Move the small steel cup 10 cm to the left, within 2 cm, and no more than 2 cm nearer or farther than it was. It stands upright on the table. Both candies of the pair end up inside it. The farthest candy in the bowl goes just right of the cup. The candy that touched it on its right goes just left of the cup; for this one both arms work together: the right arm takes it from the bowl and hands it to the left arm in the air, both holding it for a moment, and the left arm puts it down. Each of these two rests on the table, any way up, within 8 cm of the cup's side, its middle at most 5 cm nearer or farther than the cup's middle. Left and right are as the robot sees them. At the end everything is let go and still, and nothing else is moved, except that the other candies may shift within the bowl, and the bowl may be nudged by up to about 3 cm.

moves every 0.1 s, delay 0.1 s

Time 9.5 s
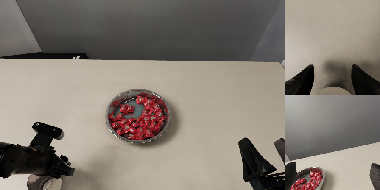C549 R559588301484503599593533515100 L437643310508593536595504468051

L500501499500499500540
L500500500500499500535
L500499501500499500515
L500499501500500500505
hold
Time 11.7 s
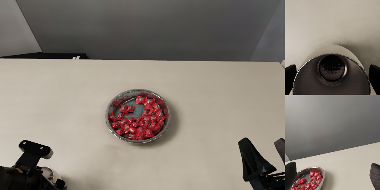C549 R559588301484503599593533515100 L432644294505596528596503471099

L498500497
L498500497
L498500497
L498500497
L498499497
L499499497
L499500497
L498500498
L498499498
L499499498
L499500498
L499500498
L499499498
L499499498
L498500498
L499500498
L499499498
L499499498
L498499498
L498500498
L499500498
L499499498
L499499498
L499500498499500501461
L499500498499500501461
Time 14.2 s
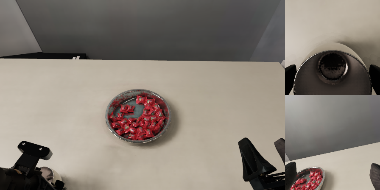C549 R559588301484503599593533515100 L432644294505596528596503471093

L499499498499500501475
L499499498499500501487
L499499498499500501487
L499500498499500501487
L499499498
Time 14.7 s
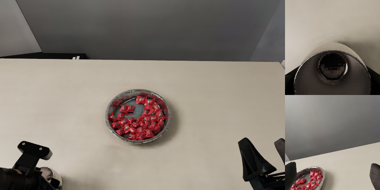C549 R559588301484503599593533515100 L432644294505596528596503471074

L499499498
L499500498
L499499498
L499499498
L499500498
L499499498
L499499498
L499499498
L499499498
L499499498
L499499498
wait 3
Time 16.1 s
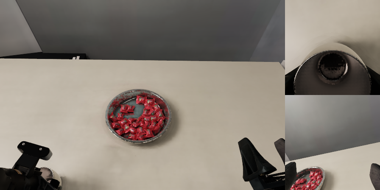C549 R559588301484503599593533515100 L432644294504596528596504471074

hold
hold
hold
hold
hold
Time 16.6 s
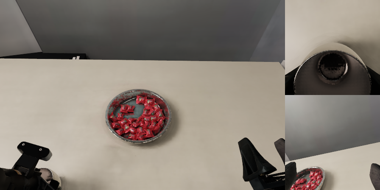C549 R559588301484503599593533515100 L432644293504596527596504471074

hold
L502492507
L504484513
L507485523
L509491528
L509497527
L506499520
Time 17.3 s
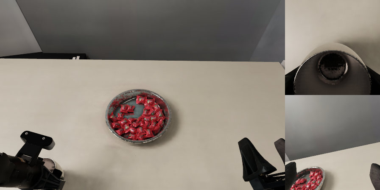C549 R559588301484503599593533515100 L434641299504597525595504470074

L505501519
L505503518503500499490
L505504518503500499490
L505503517503500499490
L505502516503500499490
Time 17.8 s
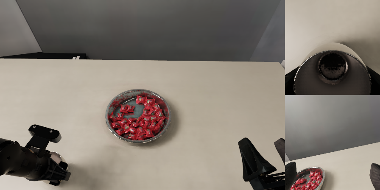C549 R559588301484503599593533515100 L435642303504597525595504471074

L505504514503500499490
L504505513503500499490
L504506512503500499490
L503504509
L502502507
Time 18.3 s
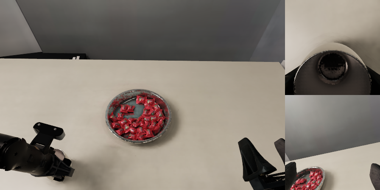C549 R559588301484503599593533515100 L436644306504597526595504470074

L502501506
L501501505
L501501504
L501501504
L501501505
L501501505
L501501504
L501501504
L501501504
L501501504
L501501504
L501501504
L501501503
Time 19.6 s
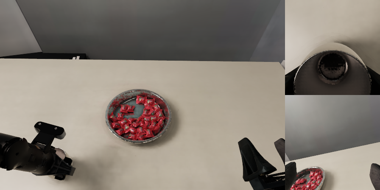C549 R559588301484503599593533515100 L436644308504596527595504470074

hold
hold
hold
hold
L500500500500500500523
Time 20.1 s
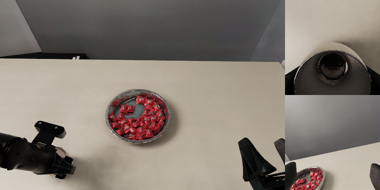C549 R559588301484503599593533515100 L436644308504596528595505470074

L500500500500500500524
L500500499500500500516
hold
hold
hold
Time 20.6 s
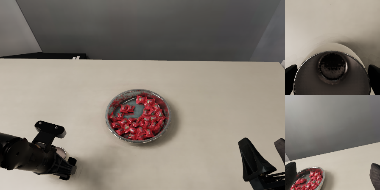C549 R559588301484503599593533515100 L436644308504596528595505470096

hold
L499487496
L498474492
L500457492
L503445494
L513455507500498500500
L520470519501497500500
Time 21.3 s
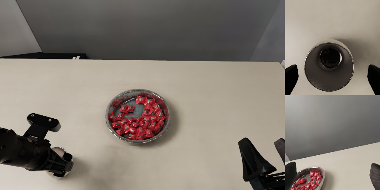C549 R559588301484503599593533515100 L438631307505596529595504470096

L524482527502496500500
L526491531502495501484
L527495532502494501484
L528497534503494500492
L529498536505494500484
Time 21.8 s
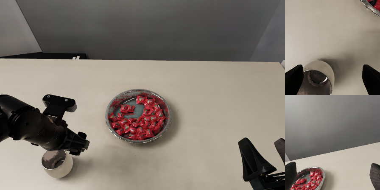C549 R559588301484503599593533515100 L448626317504595530597504475081

L530498538506494499484
L530499538506494499492
L530499538506494499484
L530499537506495499484
L530499537506495499492
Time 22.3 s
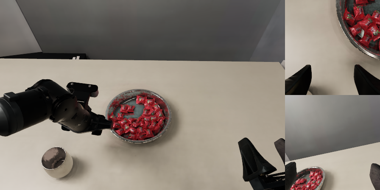C549 R559588301484503599593533515100 L460627331502593535598505483055

L530500537505495500483
L530501537505495500483
L529502536505495500491
L528505535504495500500
L527508533504496500500
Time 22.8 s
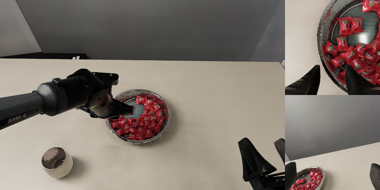C549 R559588301484503599593533515100 L472629345500591541599505489034

L524509529503497500500
L517506522502498500500
L514504519
L512503516502498501500
L510504514
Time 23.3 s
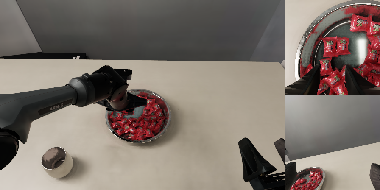C549 R559588301484503599593533515100 L480634355500590543600504492034

L508504511
L506502509
L504500508
L504500507
L504500508501499501500
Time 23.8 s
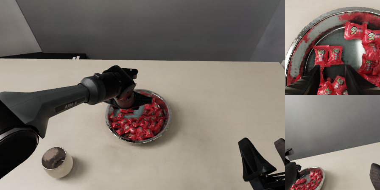C549 R559588301484503599593533515100 L484636359499590543600504493034

L504501508
L502500506
L501498504
L500497502
L499496502
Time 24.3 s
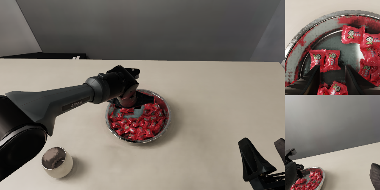C549 R559588301484503599593533515100 L485638361499590544600504494034

L499496502
L499496502
L499496502
L498496502
L498496501
L498497501
L498497501
L498497501
L498497501
L498497501
L499497501
L500497501
L500497501
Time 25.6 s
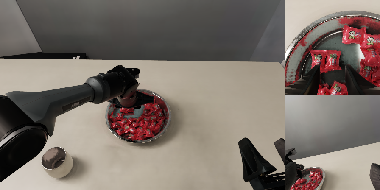C549 R559588301484503599593533515100 L485638361498590544600505494034

L500497501
L500498501
L500497501
L500497501
L500498501
L500498501
L500498501
L500497501
L500498501
L502506506501498500500
L504513509
L504515509501497500500
L505515508
L505512507
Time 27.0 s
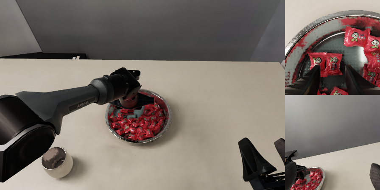C549 R559588301484503599593533515100 L485642362496590543600506497034

L506510507
L505508507
L505507506
L504507505
L504507505
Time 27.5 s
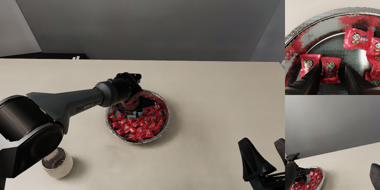C549 R559588301484503599593533515100 L486646363495590544600506498034

L504506505
L503503504
L503501504
L503499503
L503499503
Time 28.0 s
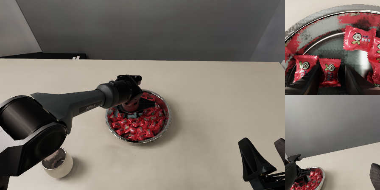C549 R559588301484503599593533515100 L486648364496590544600506498034

L503500503
L503499503
L503499503
L502500503
L502499503
L502499502
L502500502
L502500502
L502500502
L502500502
L502500502
L502500502
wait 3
L501499501500499499467
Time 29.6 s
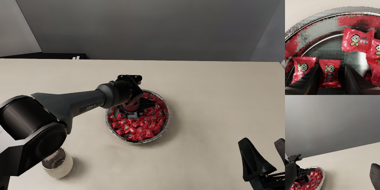C549 R559588301484503599593533515100 L487648364496590544600506497034

L501499501500499499467
L500500501500500500477
L500500500500500500477
L500500500500500500477
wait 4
L500485496
L499471492
L494454482499501500490
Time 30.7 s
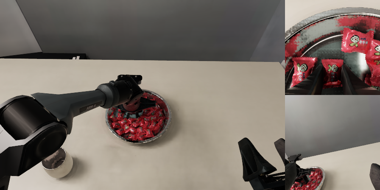C549 R559588301484503599593533515100 L487647364496589545600505498024

L489442474498501500490
L480453467495503500490
L473471463493504501490
L468486461491505502490
L475495472493503502490
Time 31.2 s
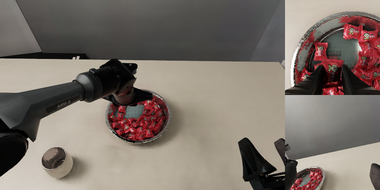C549 R559588301484503599593533515100 L482629355499590543600505493024

L473495473493503502490
L471494471493503501490
L466493466492504502490
L474495474493503501490
L474495473493503501490
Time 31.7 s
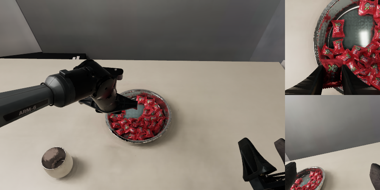C549 R559588301484503599593533515100 L471626344499593536599506487024

L471495470493504501490
L466494464492504501490
L475495472493503501490
L475496472493503501490
L473496469493504501490
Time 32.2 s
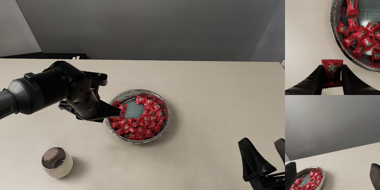C549 R559588301484503599593533515100 L462624335499595530598506483024

L467495464492505501490
L475496472493504501490
L475497471493504500490
L473499468493504500490
L470499464492504500490
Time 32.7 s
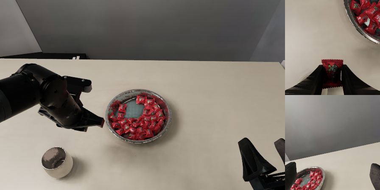C549 R559588301484503599593533515100 L452621326500597524597506477024

L469502462492504501490
L469505461493503501490
L473507465494503500490
L478516471495502500490
L483523477496502499490
